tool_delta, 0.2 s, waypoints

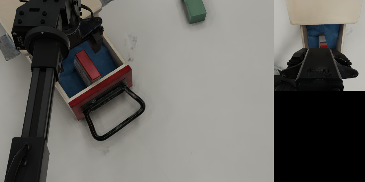R -92 623 247, 0 100 -4, 84 2 54, 55. Camera 766, 0 96 29, 100 0 0

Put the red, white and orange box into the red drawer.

R500501469498503501501
